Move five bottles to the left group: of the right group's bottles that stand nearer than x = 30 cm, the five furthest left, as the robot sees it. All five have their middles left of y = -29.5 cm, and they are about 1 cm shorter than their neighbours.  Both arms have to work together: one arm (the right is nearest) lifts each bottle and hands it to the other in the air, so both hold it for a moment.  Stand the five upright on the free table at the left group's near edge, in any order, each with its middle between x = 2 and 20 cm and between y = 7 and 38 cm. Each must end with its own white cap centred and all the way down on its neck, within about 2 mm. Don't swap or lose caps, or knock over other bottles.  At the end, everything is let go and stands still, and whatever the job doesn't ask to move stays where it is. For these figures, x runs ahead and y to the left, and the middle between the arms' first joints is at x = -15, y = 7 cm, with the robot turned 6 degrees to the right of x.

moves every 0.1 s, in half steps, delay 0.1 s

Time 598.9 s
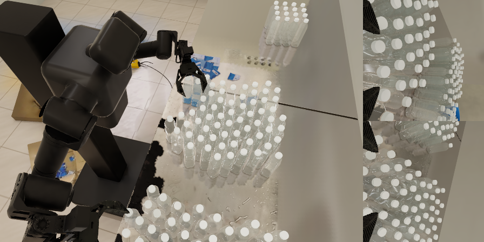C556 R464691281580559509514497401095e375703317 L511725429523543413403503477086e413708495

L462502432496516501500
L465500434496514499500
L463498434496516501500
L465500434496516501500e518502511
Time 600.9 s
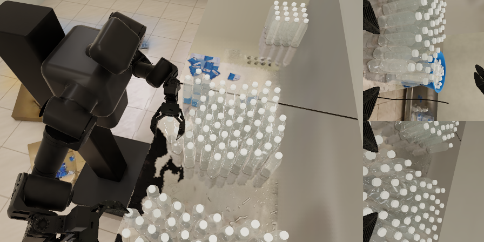C556 R464691281580559509514497401095e375703317 L478722368487535407401499514086e429717486

L488482478
L494490491
L502496498
hold
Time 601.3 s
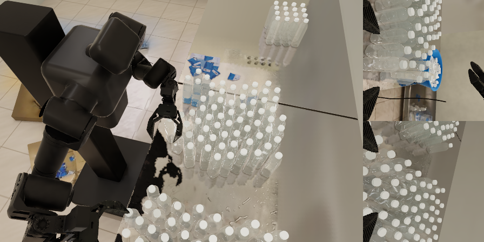C556 R464691281580559509514497401095e374703317 L476719364486534407401500515086e430718483

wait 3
R498502498498498502500e495496497
R493504493491496508500e486484491
R487508484483492516500e470468481
R482512479476486523500e459448469
R481516475469480530500e452430461
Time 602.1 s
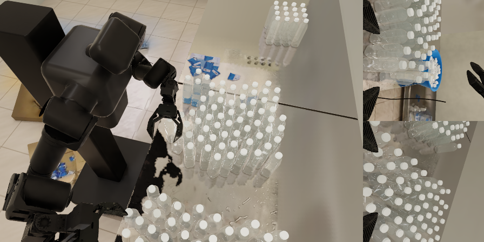C556 R463692279575566508520489403095e371698314 L476719364486534407401500515086e430719483

R483518477466474535500e452412452
R489520484465466539500e459398447
R498524492465458541500e470388441
R511530506467450539500e486382440
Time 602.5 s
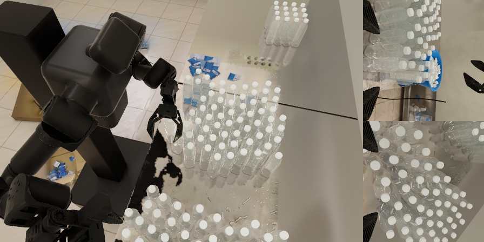C556 R461695275556583503544474414095e363681305 L476719364486534407401500515086e430719483

R521538522471442538500e504382438
R525550542479438537500e524386436
R528562562487436535500e545396438
R526572582496434531500e562412441
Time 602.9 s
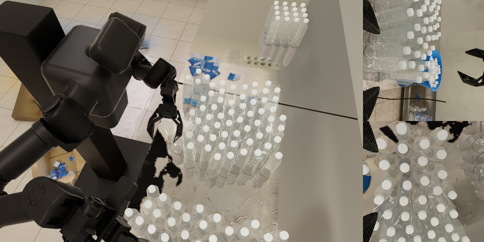C556 R466702281533594505581475447095e365659293 L476719364486534407401500515086e430719483

R522578602505434527500e573430445
R510580612511438524500e578448452
R499578618516442521500e580466460
R489570618522450518500e575482467
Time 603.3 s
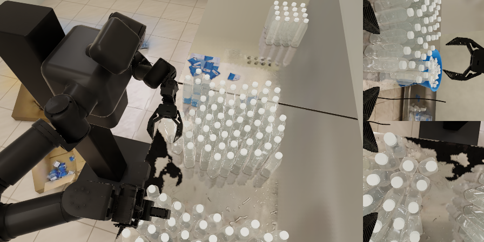C556 R471717302512598519599490489095e378646283 L476719364486534407401500515086e430719483

R483558609523460516500e566496475
R480544594521468512500e555502481
R483530571516476507500e540504488
R488518541509486506500e523504493
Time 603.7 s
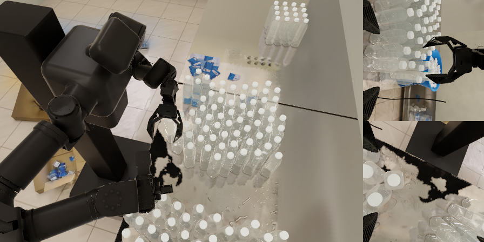C556 R468727323496594534599499516095e390644278 L476719364486534407401500515086e430719483

R495508515505496503500e512504498
R499502504
hold
hold
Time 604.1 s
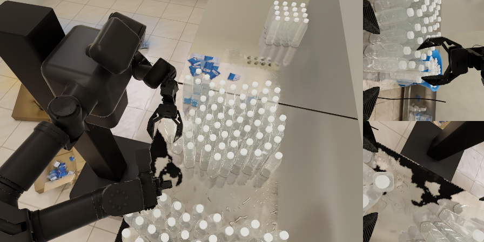C556 R467728327493593537598500519095e393645277 L476719364486534407401500515086e430719483

hold
R498504500500500500460
R498506500500500500460
R498514500500500500460
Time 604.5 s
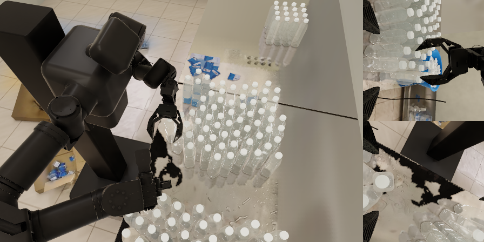C556 R467729327493593537598500519083e393645277 L476719364486534407401500515086e430719483

R498524500500500500464
R498530500500500500480
R496530501500500502490
R496530501
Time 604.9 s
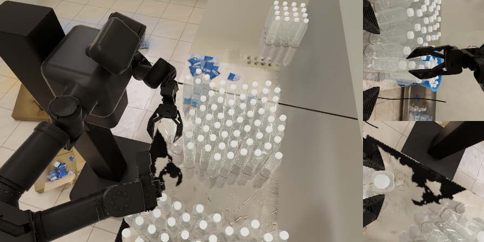C556 R467733327494593537598499519042e393646277 L476719364486534407401500515086e430719483

R498532500
R498532500
R498532500
R498522500
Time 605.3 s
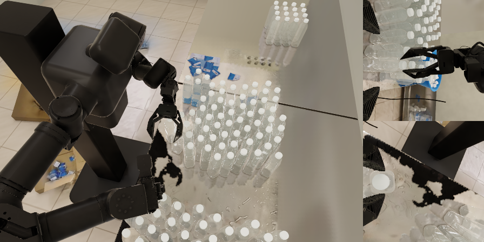C556 R467739327493593537598500519041e395647276 L476719364486534407401500515086e430719483

R496512501
R498506500
R500502500500500500460
R500500500500500500460
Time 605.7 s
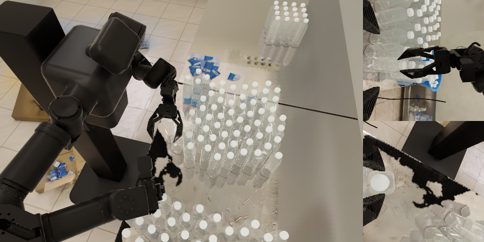C556 R467741327493593537598500519036e396647276 L476719364486534407401500515086e430719483

R500498500500498500469
R500496500500498500470
R500494500500500500470
R502490500
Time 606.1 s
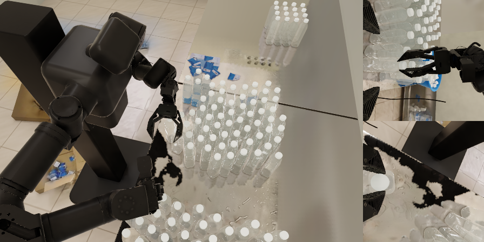C556 R467741327493593537598500519030e396647276 L476719364486534407401500515086e430719483

R503478506
R506466511
R512454532
R516446552
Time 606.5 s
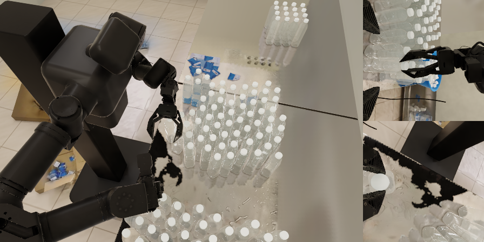C556 R467737328492593537598501518029e396647276 L476719364486534407401500515086e430719483

R520440571
R524440579
R524440583
R522440583499494496490
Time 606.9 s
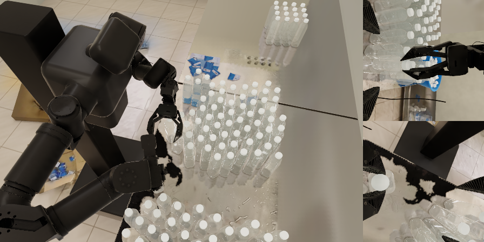C556 R470726342492592537599502517028e404647275 L476719364486534407401500515086e430719483

R524440583499494496490
R526438582499496496490
R526440579499496494490
R525442577499494494490
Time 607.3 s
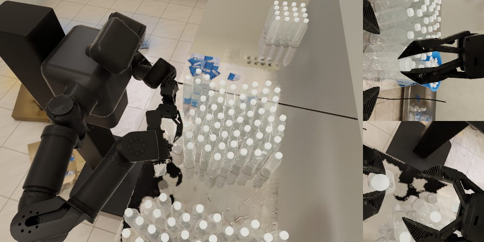C556 R473715358491593537598502517028e421647276 L476719364486534407401500515086e430719483

R520454561501496496490
R518464549501496496490
R513480524
R508488511
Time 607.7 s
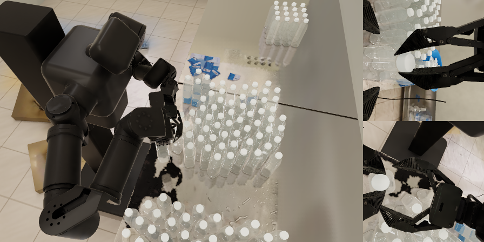C556 R476708369492593537598501519028e437644279 L476719364486534407401500515086e430719483

R504494501
R504496501
R504496501
R504496501
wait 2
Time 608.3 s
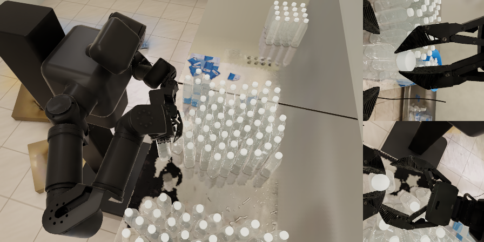C556 R477707369492593537598500519028e438644279 L476719364486534407401500515086e431719483

hold
hold
L500500498500502500460
L500500498500502500460
L498502498500500500460
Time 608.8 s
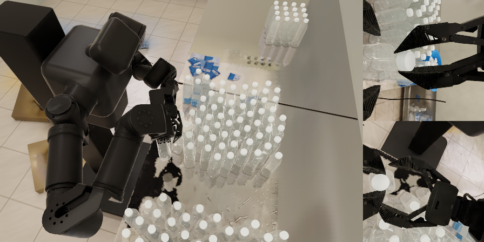C556 R477707369493593537598500519028e438644280 L476719364486534407401501515073e431719483

L498502498500500500460
L498502498500500500460
L498500498500500500460e514498508
L500498498500500500460e516498509
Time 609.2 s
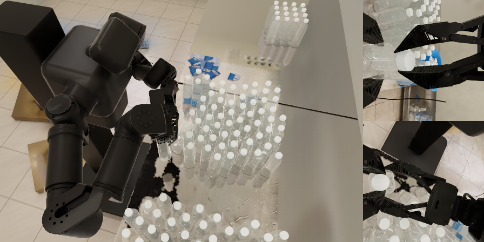C556 R477707369492593537598500519027e438644280 L476719363486534407401500515050e431719483

L500496500500502500460
L500496500
L498496500
hold
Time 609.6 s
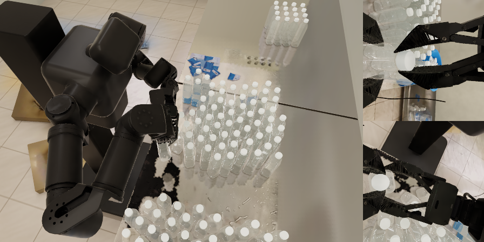C556 R477706369493593537598500519027e438644280 L476719363486534407401500515050e433719484

R498500500500500500531
R498500500500500500531
R498500500500500500527
R498502498500500500512
hold
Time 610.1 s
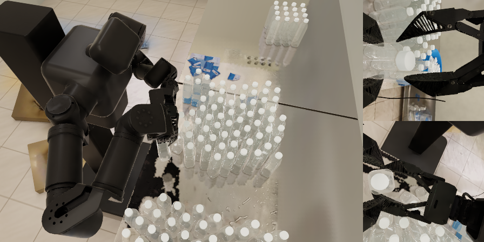C556 R477706370493593537598500520055e438644279 L476719363485534407401500515050e433719484

hold
hold
hold
hold
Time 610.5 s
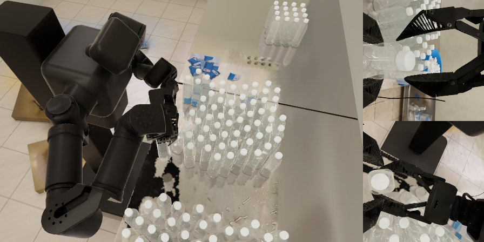C556 R477706369493593537598500519057e438644279 L476719363485534407401500515050e432718485

hold
L495506517
L490510534
L482520552
L475524562
L470526567
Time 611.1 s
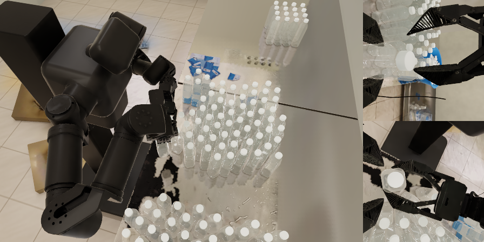C556 R477706369493593537598500519057e438644279 L473720371485533407401501516050e426714491

L470526567
L470522567
L471522569
L473520569502492502490
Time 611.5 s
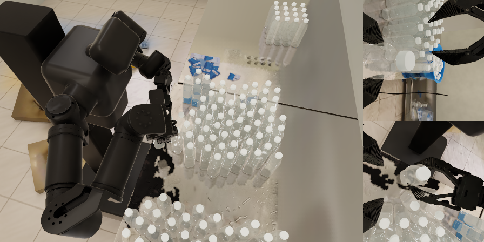C556 R477706369493593537598500519057e438644279 L468723384485533407401501516050e413703502

L475520570505486503490
L480518573503480504490
L486514574503474504490
L493520577503468506490
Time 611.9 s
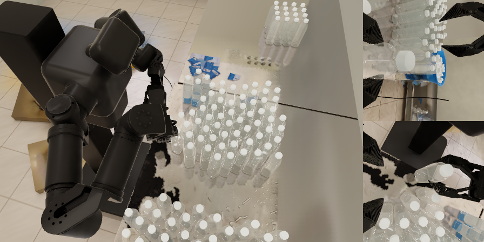C556 R477706369493593537598500519057e438644279 L464725397495533406400502506050e398687507

L499518578503466506490
L511516577503464506490
L521512575503462504490
L534512569503462504490
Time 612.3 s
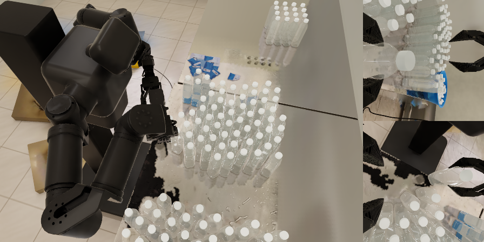C556 R477706369493593537598500519057e438644279 L465726411517533407402501482050e383670503

L541512565503460504490e486448501
L550510557500460502490e498460513
L544514548501466504490
L555512542502464502490
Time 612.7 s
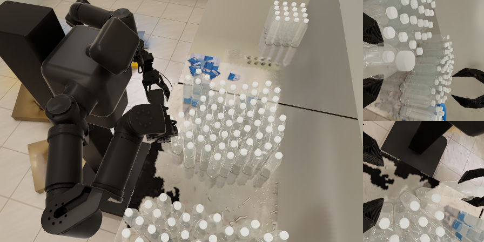C556 R477706369493593537598500519057e438644279 L475727423542533416410500455050e378661501

L563512541502462500490e500500498
L567510532500462500490e511508512
L560514523498466502490
L537506511498480500490
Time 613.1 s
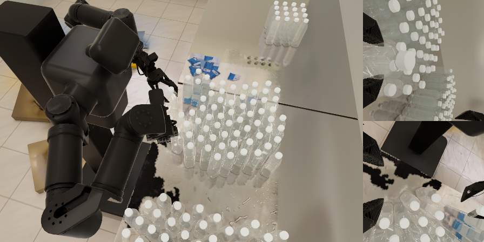C556 R477706369493593537598500519057e438644279 L488730432563535431426500433050e378662499

L543508510500480498490e518522519
L560518517500472500490e525534524
L535512503498486500490
L537516503500486498490
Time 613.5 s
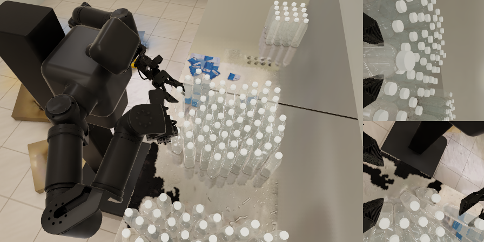C556 R477706369493593537598500519057e438644279 L498732435574534442438500421050e380668501

L553532512500478500490e523552504
L553538510500478500490e532558508
L541538502500486500490
L526534499500492500490
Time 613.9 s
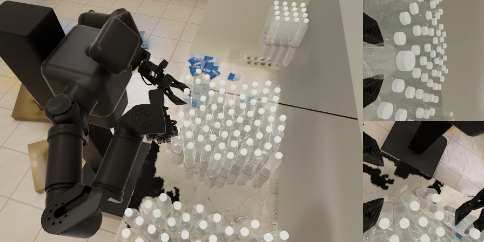C556 R477706369493593537598500519057e438644279 L507738436581534452449500414050e384677501

L516526501
L509524502e522514516
L507524503e524512520
L504526499
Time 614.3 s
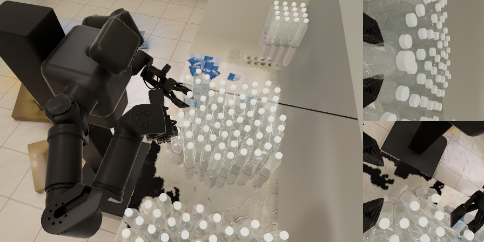C556 R477706369493593537598500519057e438644279 L511743437582534455452500412050e387682501

L502528502
L500526502
L500522500
L500514500
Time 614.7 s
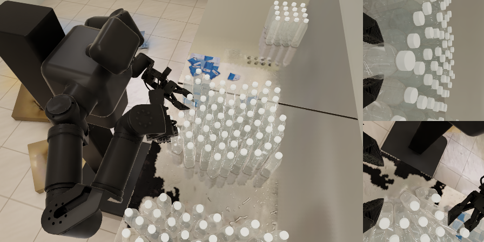C556 R477706369493593537598500519057e438644279 L511748437582534454452500413050e390685502

L500512500e512504508
L500514500e512504510
L500516500
L500508502
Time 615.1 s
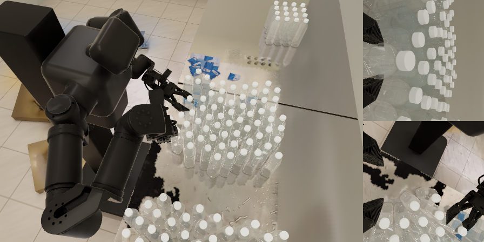C556 R477706369493593537598500519057e438644279 L511750436582534454451500413050e391686502

L500508502
L500510502
L500510502
L500506502500500500514
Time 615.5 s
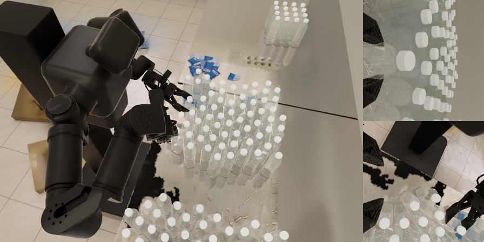C556 R477706369493593537598500519057e438644279 L511752436582534454452500413050e392686502

L500504502500500500511
L500504500502500500509
L498508502
L496510503
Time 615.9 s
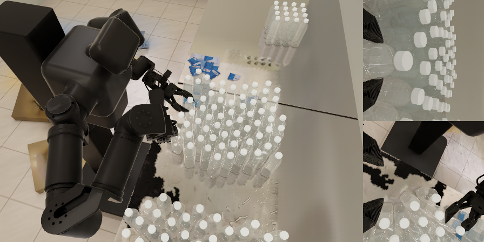C556 R477706369493593537598500519057e438644279 L511752436582534454451500413059e392687502

L498506502
L498506502
L498504502
hold
hold
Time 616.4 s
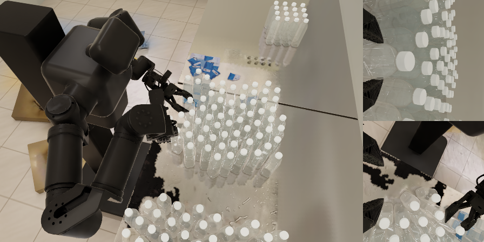C556 R477706369493593537598500519057e438644279 L511752436582534454451500413059e392686502

hold
L500482500500500498500
L500464500
L502432500497500494500
L502412500495500493500
L500398500494500489526
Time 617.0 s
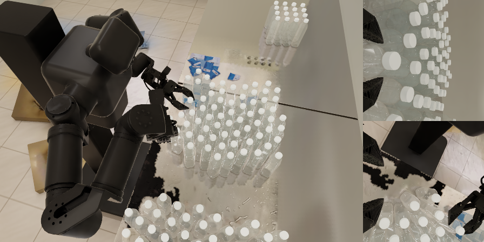C556 R477706369493593537598500519057e438644279 L511743436583532454452500412059e390683503

L500392502495502487526
L493420483496502491521
L482448463496500493509
L475476446495500493500
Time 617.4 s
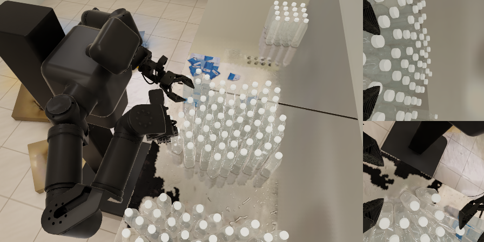C556 R477706369493593537598500519057e438644279 L510726434585524453451501413085e387676505

L473492436493500493500
L472502430493508497500
L472500428496514499500
L472498428498522498500
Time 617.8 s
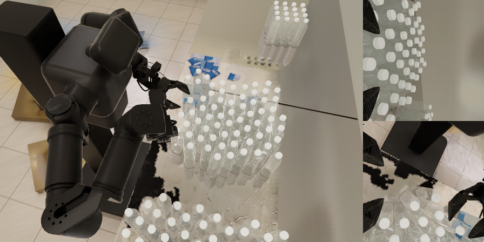C556 R477706369493593537598500519057e438644279 L505724422584519450449501414086e386678502

L472500428498528500500
L484500458500518500500
L484498458500522498500
L474498440500532500500
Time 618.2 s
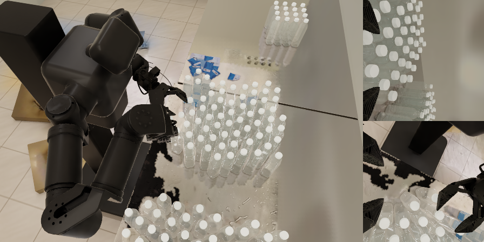C556 R477706369493593537598500519057e438644279 L500724410575519437436500423086e390682504

L484498458500522500500
L486492458498522498500
L474496442498532498500
L473496436500536498500
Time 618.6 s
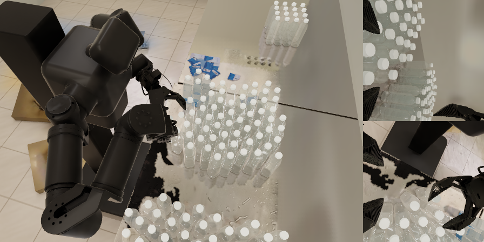C556 R477706369493593537598500519057e438644279 L495725400562519424423499437086e396686507

L473498436500538498500
L473496436500538498500
L474498438502538500500e558548495
L473498436506536499500e560552486
